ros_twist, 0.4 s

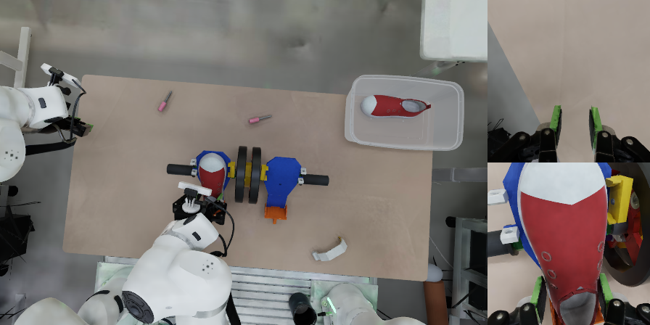R 382 101 116, 47 -19 -86, -13 -98 14, 56. L 552 474 138, 6 -3 -100, -38 -92 0, 30. Camera 448 11 819, 5 0 -100, 8 -100 0

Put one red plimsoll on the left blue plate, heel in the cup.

right_twist: {linear: {x: 0.000, y: 0.000, z: 0.000}, angular: {x: 0.00, y: -0.01, z: 0.00}}
right_gripper: {position: 0.067}
left_twist: {linear: {x: 0.000, y: 0.000, z: 0.000}, angular: {x: 0.00, y: 0.00, z: 0.00}}
left_gripper: {position: 0.030}
